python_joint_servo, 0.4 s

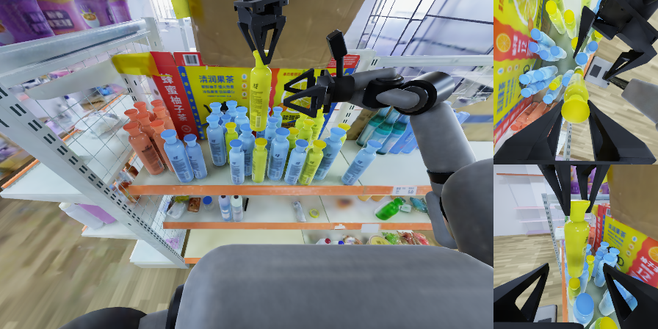R joints -14 44 12 -141 56 47 -52, 465 -42 332, 17 97 -16, 99 -17 0, 89. L joints -114 27 -67 -81 27 72 -90, 480 27 408, 7 -16 -99, -93 -37 0, 38. Torso joints 704. Base. Camera 66 60 494, 69 0 -72, 1 -100 0
right.servo_j([-0.241, 0.763, 0.212, -2.458, 0.983, 0.823, -0.916])
right.gripper.move(0.089)
left.servo_j([-1.988, 0.476, -1.167, -1.410, 0.472, 1.250, -1.574])
left.gripper.move(0.038)
torso.move(0.704)
base.move(0.000, 0.000, 0.000)

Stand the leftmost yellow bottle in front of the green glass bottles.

right.servo_j([-0.268, 0.737, 0.139, -2.456, 0.960, 0.823, -0.869])
right.gripper.move(0.090)
left.servo_j([-1.989, 0.475, -1.170, -1.409, 0.475, 1.248, -1.571])
left.gripper.move(0.000)
